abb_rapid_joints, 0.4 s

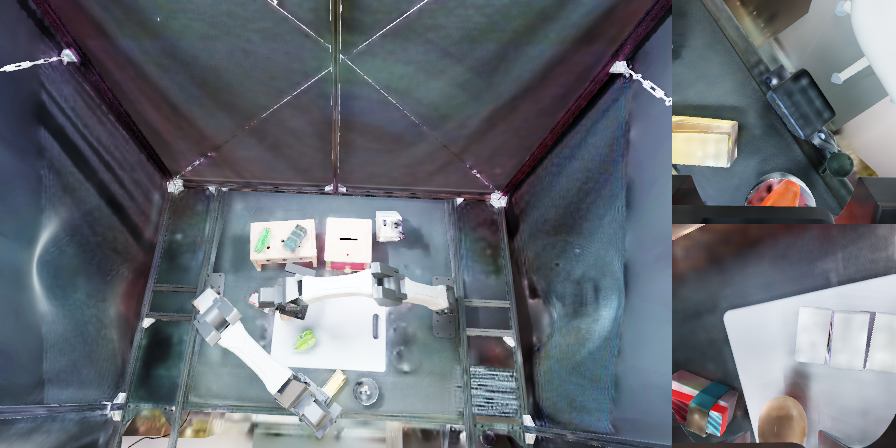R joints 7 137 123 -69 10 107, -39 128 40, 17 13 -98, -23 -96 -17, 60. L joints -44 121 97 -54 -1 -4, -273 68 40, -12 -17 -98, -79 61 -1, 42. Camera -277 -31 1345, 39 1 -92, 2 -100 0
T_ROB_R: MoveAbsJ [6.8,137.3,123.2,-68.6,10.4,106.8], vmax, fine, tool0;
T_ROB_R: g_MoveTo 60.0;
T_ROB_L: MoveAbsJ [-43.9,121.5,97.4,-53.8,-1.0,-3.6], vmax, fine, tool0;
T_ROB_L: g_MoveTo 41.6;

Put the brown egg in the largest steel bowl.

T_ROB_R: MoveAbsJ [6.1,138.5,123.4,-68.2,10.6,106.7], vmax, fine, tool0;
T_ROB_R: g_MoveTo 61.4;
T_ROB_L: MoveAbsJ [-47.1,115.0,100.8,-62.6,-0.7,-3.5], vmax, fine, tool0;
T_ROB_L: g_MoveTo 73.8;
